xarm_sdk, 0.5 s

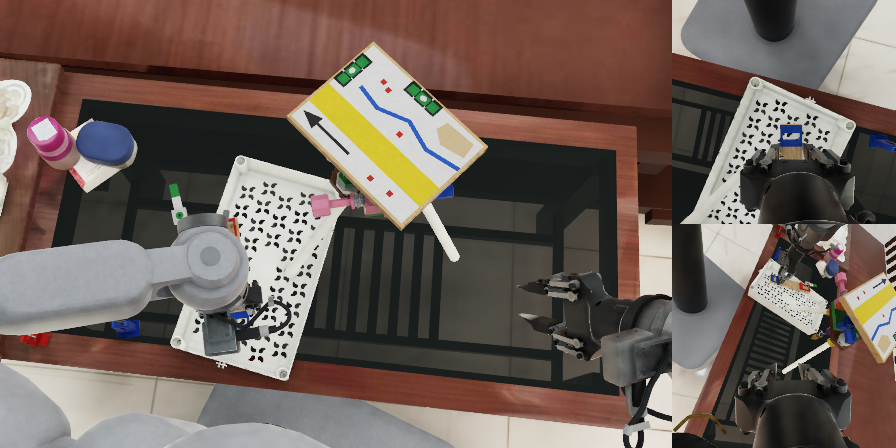R 367 -136 316, 10 53 -84, 74 53 42, 34. L 234 215 70, -1 1 -100, -56 83 2, 34. Camera 120 -5 1193, 26 12 -96, 43 -90 0
right.set_servo_cartesian([367.3, -135.9, 315.6, 153.8, -19.9, 135.0])
right.set_gripper_position(325)
left.set_servo_cartesian([233.5, 215.3, 70.3, 179.1, 0.0, -146.0])
left.set_gripper_position(328)

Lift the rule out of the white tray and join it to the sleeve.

right.set_servo_cartesian([367.4, -135.9, 315.6, 153.8, -19.9, 135.0])
right.set_gripper_position(328)
left.set_servo_cartesian([199.7, 312.5, 88.2, 180.2, 10.1, -148.6])
left.set_gripper_position(0)
